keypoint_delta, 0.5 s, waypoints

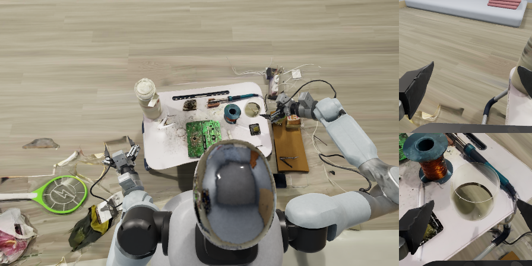R 283 1175 538, -67 65 36, 47 0 88, 91. L -348 1075 344, -42 26 87, 90 0 43, 92. Camera 1513, -1 94 33, 100 1 0

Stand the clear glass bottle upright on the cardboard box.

R463562522499501496503501504 L500500500500500500500500500
